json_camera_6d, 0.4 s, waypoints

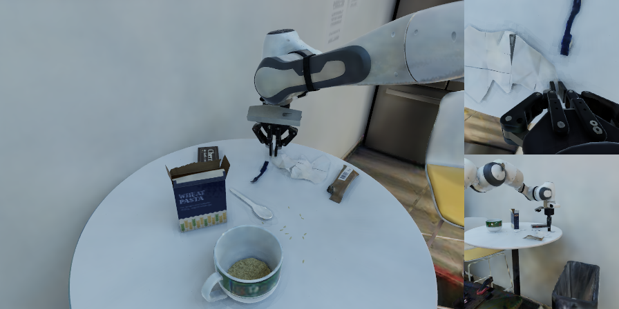R 126 -9 887, 4 83 55, -95 -14 27, 8. Camera 508, -3 -83 -55
{"arm": {"position": [0.126, -0.009, 0.887], "rotation": [-0.299, 0.534, -0.791, -0.954, -0.137, 0.268], "gripper": 0.008}}

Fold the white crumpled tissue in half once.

{"arm": {"position": [0.130, -0.029, 0.869], "rotation": [-0.298, 0.535, -0.791, -0.954, -0.135, 0.268], "gripper": 0.000}}
